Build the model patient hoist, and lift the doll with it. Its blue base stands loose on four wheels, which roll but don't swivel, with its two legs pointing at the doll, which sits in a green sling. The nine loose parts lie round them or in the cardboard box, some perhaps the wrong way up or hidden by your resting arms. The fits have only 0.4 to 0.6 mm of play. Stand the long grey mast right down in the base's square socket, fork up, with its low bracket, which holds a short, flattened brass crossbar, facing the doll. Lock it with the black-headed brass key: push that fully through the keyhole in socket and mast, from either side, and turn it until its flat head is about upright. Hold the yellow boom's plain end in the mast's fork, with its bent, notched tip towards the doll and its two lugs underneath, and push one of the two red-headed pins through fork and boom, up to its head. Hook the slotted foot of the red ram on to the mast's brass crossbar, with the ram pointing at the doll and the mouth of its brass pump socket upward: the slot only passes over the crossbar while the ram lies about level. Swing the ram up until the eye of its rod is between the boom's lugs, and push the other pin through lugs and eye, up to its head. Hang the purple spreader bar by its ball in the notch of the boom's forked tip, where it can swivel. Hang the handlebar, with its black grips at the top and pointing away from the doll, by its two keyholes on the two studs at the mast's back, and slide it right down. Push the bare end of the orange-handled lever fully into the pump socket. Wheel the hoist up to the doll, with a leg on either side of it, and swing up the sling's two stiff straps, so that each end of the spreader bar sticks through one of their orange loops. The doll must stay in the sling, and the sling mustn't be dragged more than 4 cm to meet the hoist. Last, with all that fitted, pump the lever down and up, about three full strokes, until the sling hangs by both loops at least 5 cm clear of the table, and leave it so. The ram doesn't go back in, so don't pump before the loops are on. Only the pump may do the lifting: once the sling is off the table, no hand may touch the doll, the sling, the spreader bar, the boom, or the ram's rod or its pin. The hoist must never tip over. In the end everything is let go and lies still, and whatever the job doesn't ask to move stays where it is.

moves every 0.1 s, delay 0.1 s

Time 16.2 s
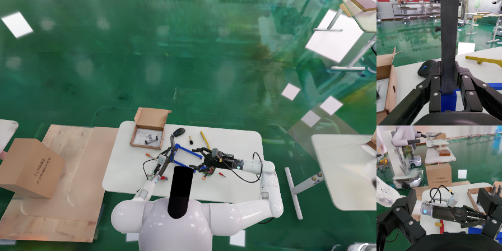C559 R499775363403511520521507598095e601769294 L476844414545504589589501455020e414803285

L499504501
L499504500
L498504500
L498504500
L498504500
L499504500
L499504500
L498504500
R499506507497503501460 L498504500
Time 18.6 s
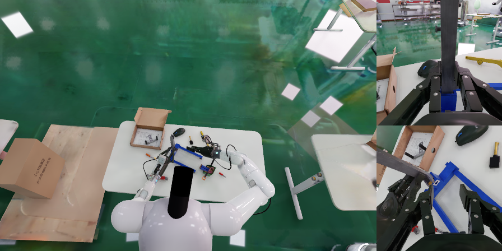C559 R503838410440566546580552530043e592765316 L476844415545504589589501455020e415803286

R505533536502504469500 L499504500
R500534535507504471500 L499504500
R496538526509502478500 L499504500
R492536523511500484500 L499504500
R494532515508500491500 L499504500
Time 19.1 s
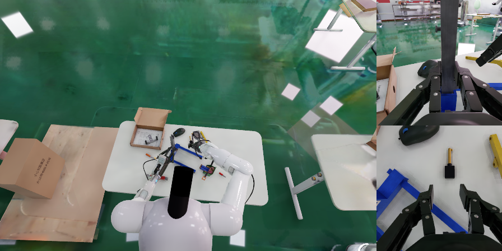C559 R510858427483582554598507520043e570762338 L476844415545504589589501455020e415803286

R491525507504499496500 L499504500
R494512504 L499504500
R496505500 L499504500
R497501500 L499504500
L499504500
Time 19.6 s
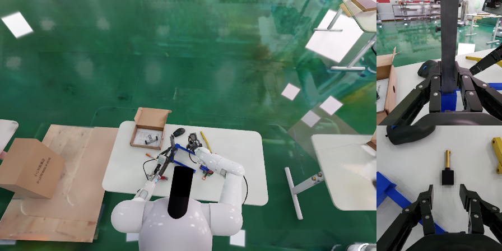C559 R508866431488580559598500521043e562769338 L476844415545504589589501455020e415803286

L498504500
L499504500
L499504500
L499504500
R501507506 L499504500
R502512511500501500500 L498504500
R500512509500502500500 L498504500
R495510506 L499504500
R495508505 L499504500
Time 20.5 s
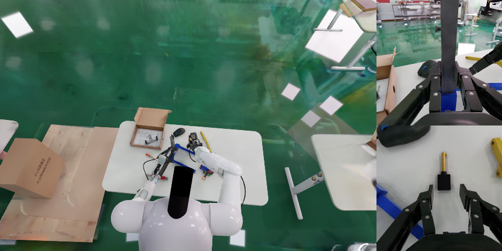C559 R509870435489580559598499519043e559770338 L476844415545504589589501455020e415803286

R497507504 L499504500
R497506503 L499504500
R497506503 L499504500
R497506503 L499504500
R497506503 L499504500
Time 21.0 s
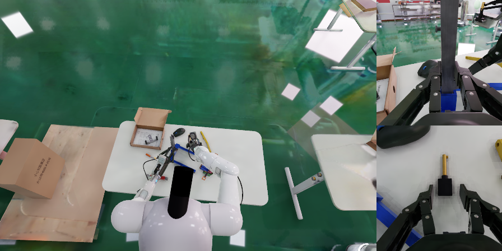C559 R509873437489580560598499519043e555771338 L476844415545504589589501455020e415803286

R497504502 L499504500
R497502500500500500469 L499504500
R498501499500500500469 L499504500
R499501499500500500479 L499504500
R500502498499500500490 L499504500
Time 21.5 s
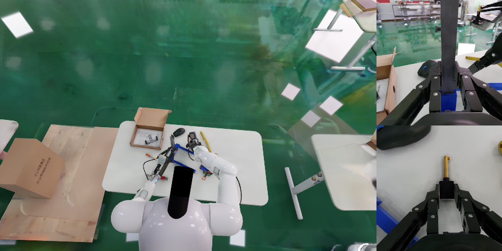C559 R508874439489579560598499519023e553772339 L476844415545504589589501455020e415803286

R500502498499500500490 L499504500
R500501498500501500490 L499504500
R500501498 L499504500
R500502499 L499504500
L499504500
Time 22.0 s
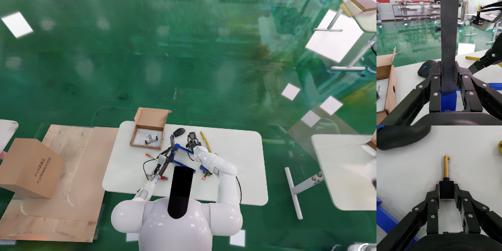C559 R508874439489579560598499519023e553772339 L476844415545504589589501455020e415803286

R500501498 L499504500
R501501498 L499504500
R501501498 L499504500
R501501499 L499504500
R501501499 L499504500
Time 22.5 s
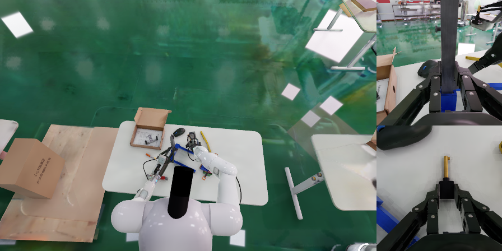C559 R508874438489579560598499519023e553771339 L476844415545504589589501455020e415803286

R501501499 L499504500
R501501499 L499504500
L499504500
L499504500
L499504500
L499504500
L499504500
R501487498498499500490 L499504500
R500474496497498499490 L499504500
R498459488495489498490 L499504500
R494451478493479497490 L499504500
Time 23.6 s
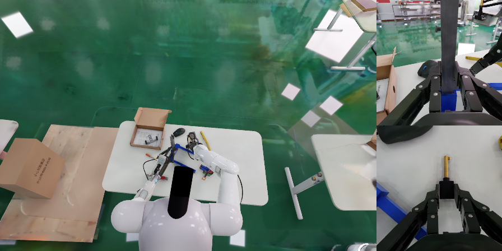C559 R507870433488583555597499524024e557768340 L476844415545504589589501455020e415803286

R497462470494474499490 L499504500
R496476465496470501490 L499504500
R495489462499470504490 L499504500
R493492467503473507490 L499504500
R488496471505476508490 L499504500
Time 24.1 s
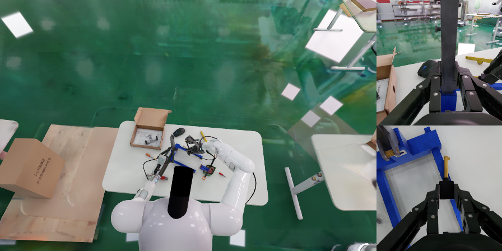C559 R501859412463586534569501572024e573756339 L476844415545504589589501455020e415803286

R485499472507477509490 L499504500
R482498487505486507490 L499504500
R485500499502495504490 L499504500
R487495506503498502490 L499504500
R492495505 L499504500
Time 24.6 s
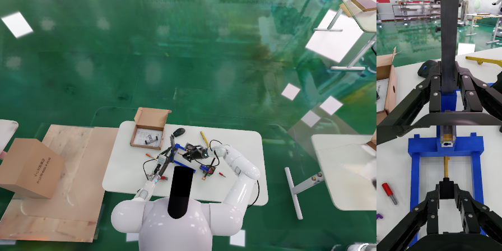C559 R493860402446580527546501589024e579762333 L476844415545504589589501455020e415803286

R498496506 L499504500
R500496507 L499504500
R500496506 L499504500
R500496506 L499504500
R500497505 L499504500
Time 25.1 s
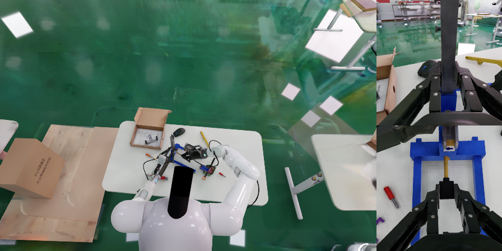C559 R492859402446579527546501589024e579762333 L476844415545504589589501455020e415803286

R500497504 L499504500
R500498503 L499504500
R500498502 L499504500
L498504500
L499504500
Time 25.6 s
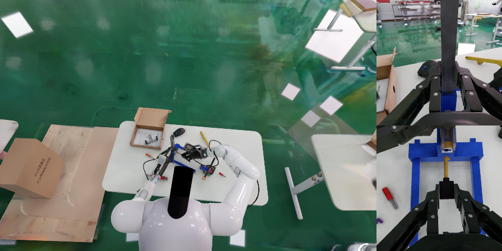C559 R492859403446579528546500589024e579762333 L476844415545504589589501455020e415803286

L499504500
L498504500
R497499502499499500490 L498504500
R495499504 L499504500
R491498503 L499504500
R493499499 L498504500
R497500498 L499504500
R499501498 L499504500
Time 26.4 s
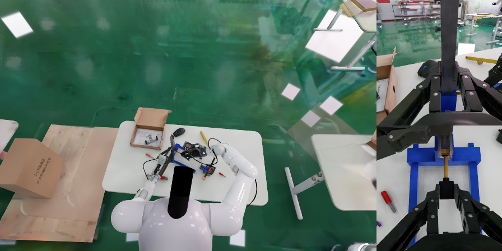C559 R491858405445579528545500589024e576762335 L476844415545504589589501455020e415803286

R499501498 L499504500
R499501498 L499504500
L499504500
L499504500
L499504500
R498500500499500500490 L499504500
R497501500 L499504500
R496498501 L499504500
R497498501 L499504500
R499499501 L499504500
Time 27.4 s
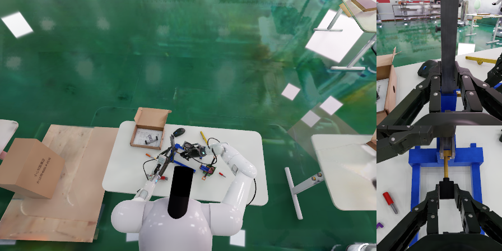C559 R490858404445579526545501589024e575762335 L476844415545504589589501455020e415803286

R498500501 L499504500
R498501501 L499504500
R498502501 L499504500
R498501501 L499504500
R498501501 L499504500
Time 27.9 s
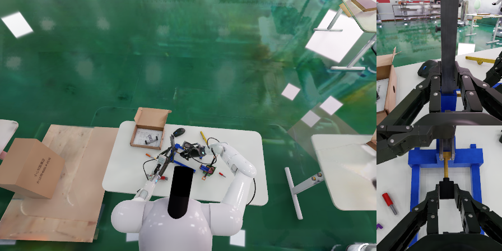C559 R489858405445579526545501589024e575762336 L476844415545504589589501455020e415803286

R497500501 L499504500
R497499501 L499504499
R495499502 L500504499
R493499503 L500504499
R490499504 L501504499
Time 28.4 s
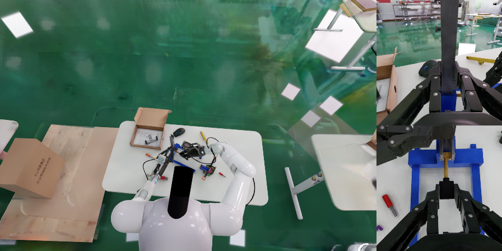C559 R488858405445580526545501589024e574762336 L475844415544504590590501456020e415803286

R489499504 L502504498
R490499504 L502504498
R490499504 L501503498
R490499504 L501503498
R491499504 L501503498
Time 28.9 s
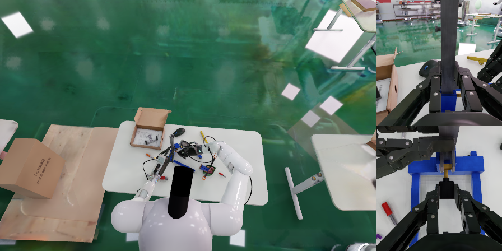C559 R484858407445580526545501589024e570762338 L475844415544504590590501456020e415803286

R493500503 L501503498
R493500502 L501503498
R492499503 L501503498
R493499502 L501503498
R496499501 L501503498
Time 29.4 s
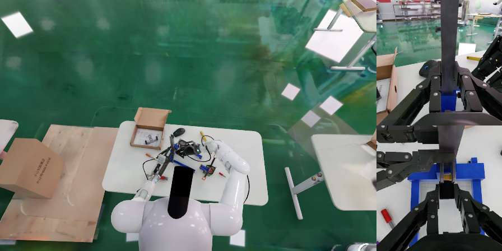C559 R481858409445579527545501589024e567762340 L475844415544504590590501456020e414803286

R498499500 L501503498
L501503498
L501503498
L501503498
L501503498
L501503498
L501503498
R497500501500499501490 L501503498
R495500502 L501503499
R496499501 L501503499
R497499500 L501503498
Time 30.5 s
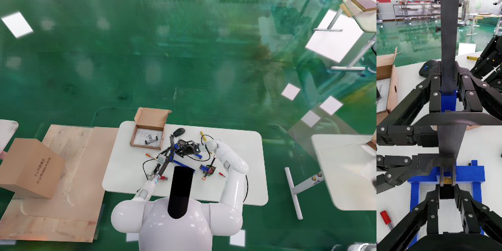C559 R480858410445579526544501590024e565762340 L475844415544504590590501456020e414803286

R497499500 L501503498
R497499500 L501503498
R497499500 L501503498
R497499500 L501503498
R497499500 L501503498
R498499500 L501503498
R498499500500499501514 L501503498
R497499500500499501511 L501503498
R498500500499501500507 L501503498
R504503500 L501503498
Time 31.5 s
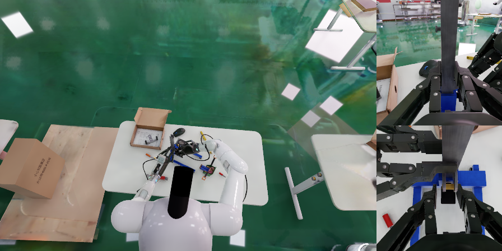C559 R478857410444579526544502590033e565762341 L475844415544504590590501456020e414803286

R504501501 L501503498
R503501501 L501503498
R507496500 L501503498
R510492498500500500500 L501503498
R506494495 L501503498
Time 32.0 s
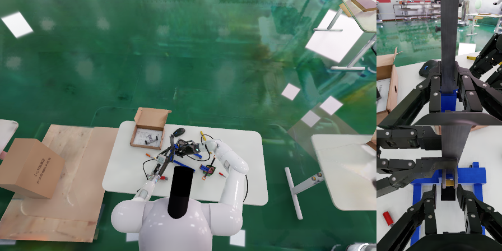C559 R480857409444579526544502590033e566761340 L475844415544504590590501456020e414803286

R501498492 L501503499
R500504494 L501503499
R502509499 L500503499
R502512499 L500503499
R499510498 L500503499
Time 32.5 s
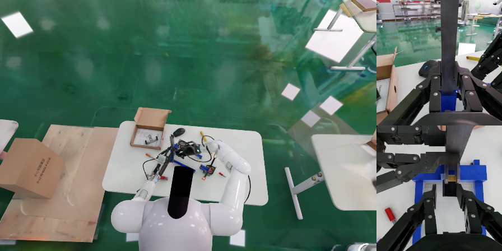C559 R481857408445579526544501590033e568761339 L475844415544504590590501456020e414803286

R498508497 L500503499
R499505501 L500503499
R501503504 L500503499
R501501504 L500503499
R500500501499500501467 L500503499
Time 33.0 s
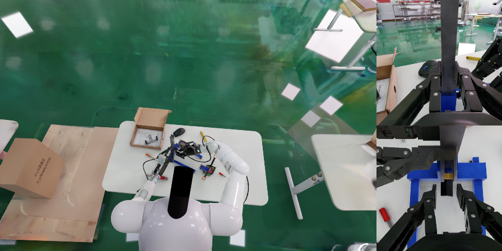C559 R482860409445579526544501590033e567763339 L475844415544504589590501456020e415803286

R498499499500500501467 L500503499
R498501498500500500480 L500503499
R499501500500500500483 L500503499
R499501500500500500483 L500503499
R499501499500500500483 L500503499
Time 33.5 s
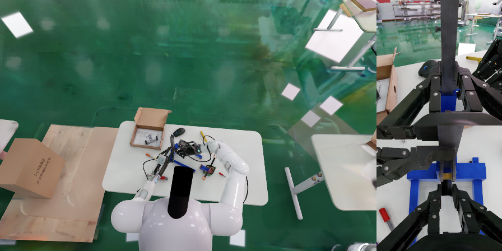C559 R481860409444579526544502590018e566763339 L475844415544504589590501456020e415803286

L500503499
L500503499
L500503499
L500503499
L500503499
L500503499
L500503499
L500503499
R500500500499500500516 L500503499
R499500500499500500516 L500503499
R499500499500500500513 L500503499
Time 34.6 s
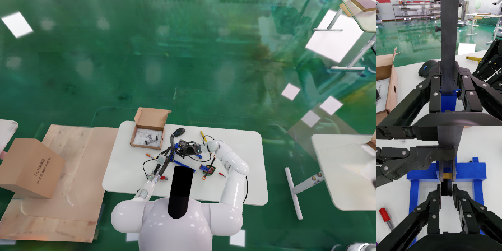C559 R481860409444579526544502590024e566763339 L475844415544504589590501456020e415803286

L500503499
R503501501 L500503499
R503502500 L500503499
L500503499
R500492498 L500503499
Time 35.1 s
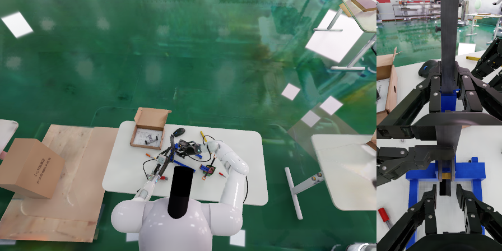C559 R482860409444579526544502590032e566763339 L475844415544504589590501456020e415803286

R501484498 L500503499
R502487498 L500503499
R501495496 L500503499
R501504497 L500503499
R502507501 L500503499
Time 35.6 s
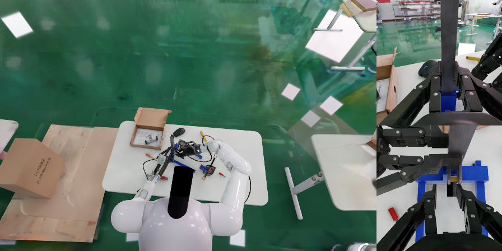C559 R480856406444579525544502590032e569761339 L475844415544504589590501456020e415803286

R502510501 L500503499
R499508500 L500503499
R498507500 L500503499
R499504503 L500503499
R501501506 L500503499
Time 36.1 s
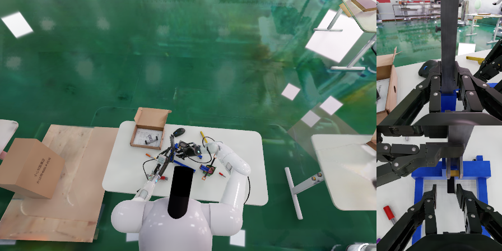C559 R481860407444579526544502590032e568763338 L475844415544504589590501456020e415803286

R501499506 L500503499
R500499504500500500468 L500503499
R498498502500500500468 L500503499
R498498501500500500480 L500503499
R499498501500500500491 L500503499
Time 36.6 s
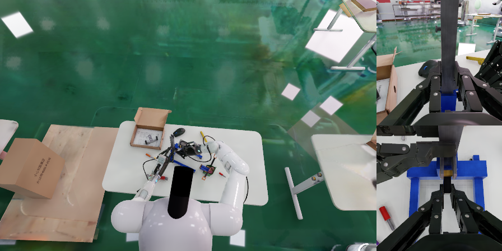C559 R482860408444579525544502590011e567763339 L475844415544504589590501455020e415803286

R499498501500500500491 L499503499
R499498501500500500491 L499503499
R499499501 L499503499
L499503499
L499502499
L499502499
L499502499
L499502499
L499502499
L499502499
R499499500500500500514 L499502499
R499499500500500500514 L499502499
R499499500501500500511 L499502499
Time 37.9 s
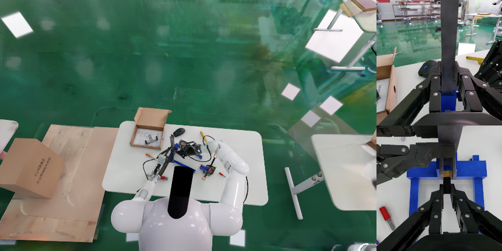C559 R482860409444579525544502590016e566763339 L475844415545504589590501455020e414803286

R503502500 L499502499
R505504499 L499502499
R504504499 L499502499
R502502499 L499502499
R501502499 L499502499
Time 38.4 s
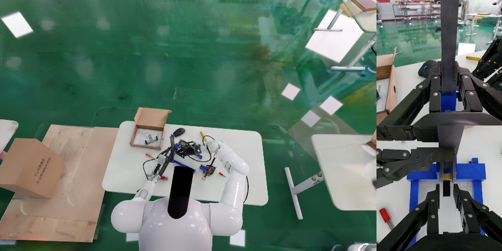C559 R481860409444579526544502590023e567763339 L475844415545504589590501455020e414803286

L499502499
R508492498 L499502499
R515484497499501500500 L499502499
R532480503499506499500 L499502499
R542479507499510499500 L499502499
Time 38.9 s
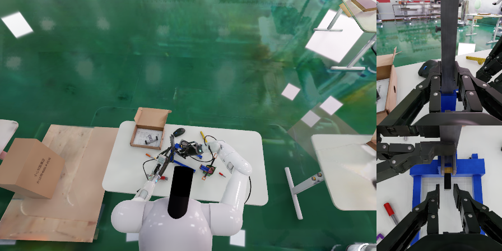C559 R485856407445579526546503589023e571761338 L475844415545504589590501455020e414803286

R556486516499516498508 L499502499500501500514
R565492523498521497508 L499502500500501500514
R566499528500523497505 L499500501500500501510
R562502530501523497500 L499497502
R559508529502523498500 L493497492501501500500
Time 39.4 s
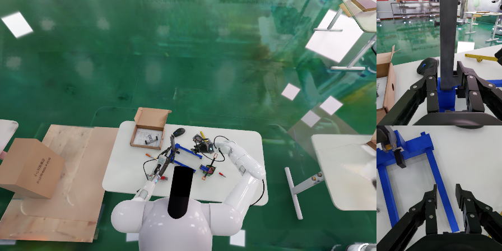C559 R513852416458582539573505568030e584756332 L476846414545505589589501455032e413802285

R557512530502524498500 L489497482e482494492
R549516528503520498500 L486503469499507504500
R539517527504517498500 L483504463497512505500
R522518519503511499500 L479510460495521512500
R505516513502504499500 L483515456493528516500
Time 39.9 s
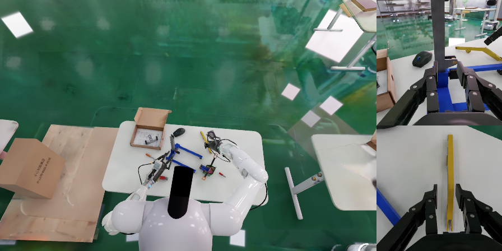C559 R539859430479581555593500536030e587758328 L472848400557511581582502442032e399796285

R497509507 L481513465492531519500
R495502503 L483511473491531520500
R497499501 L485510480491530522500
R499499501 L488509484491529523500
R499499501 L497508490493526520500
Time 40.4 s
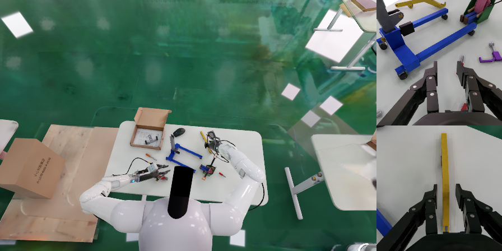C559 R539863432481580556594499534030e584761329 L467861376581548534537502407032e378772307

R499499501 L505508496495522517500e516476551
L515506501498514510500e517491533
L519505502501508505500
L511504500500503502500
L507499500
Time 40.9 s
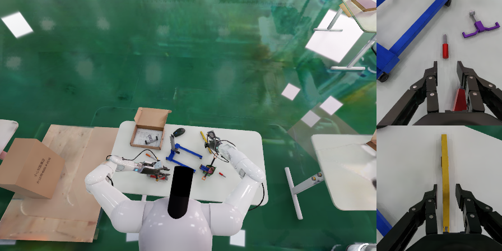C559 R539862433480580557594499533030e584761329 L468868372573567509512500401032e383762325

L504497501
L503498501
L503497501
L503497500
L503498500
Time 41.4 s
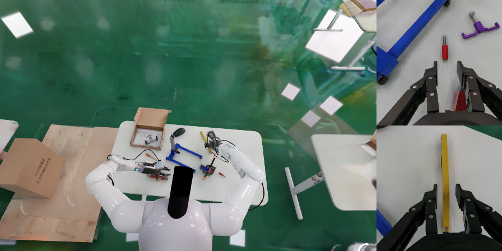C559 R539862433480580557594499534030e584761329 L469867372573568508511500401032e383762326

hold
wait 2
R498507506
R496512510
R492512508
R490510506
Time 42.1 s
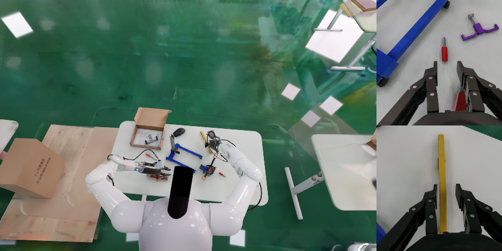C559 R540865435481580557594499533030e582762330 L469867372574567508511500401032e383762326

R493509505
R494507505
R495506504
R496505504
R496506503
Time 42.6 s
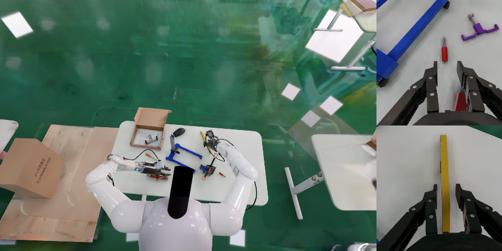C559 R538869438481580557594499533030e577764333 L469867372574567508511500401032e383762326

R495506504
R495505503
R496502501500499501470
R498500500500499500470
R500500500500500500482
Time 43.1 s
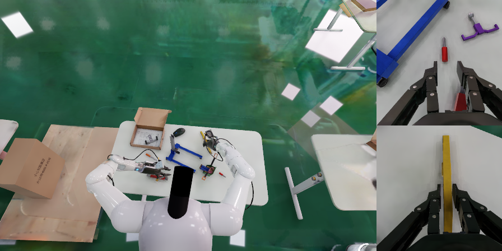C559 R537871440480580557594499534015e574766334 L469867372574567508511500401032e383762326

R500500500500500500490
R500500499500500500490
R500500499500500500490
hold
hold
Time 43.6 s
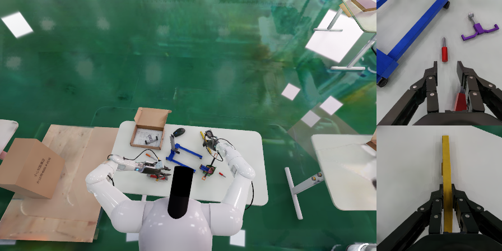C559 R536871439480580557594500534012e575765334 L469867372574567508511500401032e384763326

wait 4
R498486499499499500490 L508506502
R496471498499498501490 L516512504
R493451494500493502490 L519514502
R491442485499490503490 L517514500500500499500
R491446482499490505490 L513512500
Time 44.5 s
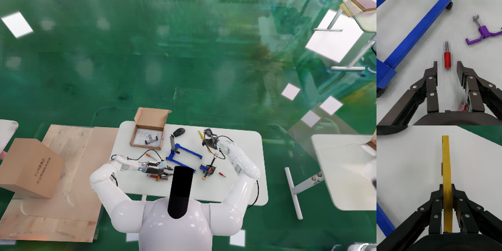C559 R532859435473581553591503542012e580759333 L475871374574567509511501401032e387766328

R491454481500489505490 L511511499
R486459474501487506490 L507505499499500500468
R481456470503485507490 L503502499500500500468
R479455466506483508490 L499501499500500500480
R477456463507482509490 L499501498500500500489
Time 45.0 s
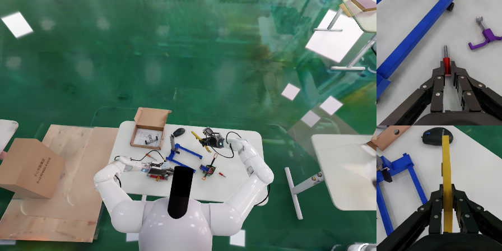C559 R522835422452575546576509565012e592752326 L478874374574567509512501401011e390769329

R475459459509482510490 L498501499500500501490
R472460459511482510490 L498501499500500501490
R471467464510485510490 L498501500
R469471470510487509490
R473483482506491506490
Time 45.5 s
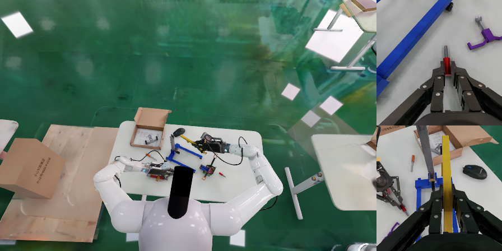C559 R506813404427556540550502587012e600754315 L479874374574567509512500401011e390769329

R477493493503495504490
R486496499502498502490
R493497499
R498498500
hold
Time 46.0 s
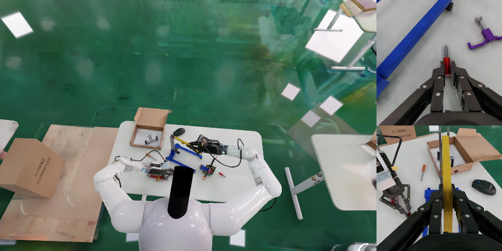C559 R499810401423551538544500590012e599757314 L479874374574567509512501401011e389768328

hold
L498486500498498499490
L498472501497497499490
L496452508495492496490
L493441513491487493490
L488439517487482491490
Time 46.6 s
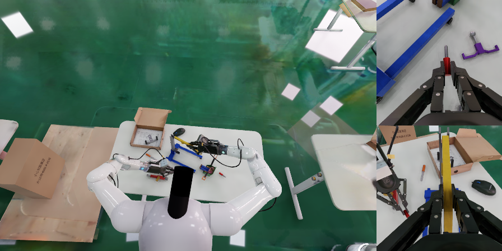C559 R499810401422551538544500590012e599757314 L478861374575565510520491402011e383761327

L488440518485479489490
L487443518483478487490
L486445517481477485490
L487447518480478484490
L487448518481478483490
